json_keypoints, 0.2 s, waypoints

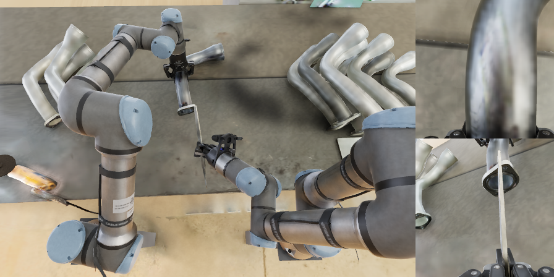R 333 -10 158, 63 49 -60, 22 -86 -46, 6. L 701 82 82, -17 -4 -98, 15 -99 1, 58. Camera 1 -22 970, 40 -2 -91, -2 -100 2
{"right": {"points": [257.9, -68.6, 230.0, 330.5, 1.4, 163.7, 336.3, -21.0, 151.5]}, "left": {"points": [721.4, 86.0, 200.1, 706.9, 43.5, 82.3, 695.1, 120.2, 81.6]}}

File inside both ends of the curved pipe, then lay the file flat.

{"right": {"points": [257.9, -68.6, 230.1, 331.2, -1.2, 162.4, 335.7, -18.4, 153.1]}, "left": {"points": [734.5, 90.3, 211.9, 709.2, 65.7, 95.7, 703.7, 102.8, 95.1]}}
